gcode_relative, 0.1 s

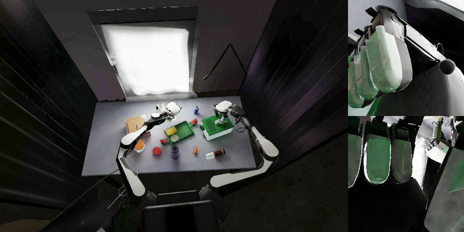R 475 -330 167, -23 65 -72, -96 -26 7, 35, tips 47 101 70, 48 42 73, 23 73 8, 36 71 -7, 49 71 -22. L 583 -17 67, -11 -25 -96, 68 -73 11, 27, tips 28 -99 76, 28 -44 78, 18 -73 13, 35 -70 1, 50 -70 -13. Camera -133 8 1280, 51 -2 -86, -9 -100 -2

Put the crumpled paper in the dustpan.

T1 G91 G1 X0.0 Y0.0 Z0.0 A0.0 B0.0 C0.0 S40.2
T2 G91 G1 X9.2 Y9.2 Z0.3 A0.0 B0.4 C4.3 S0.0
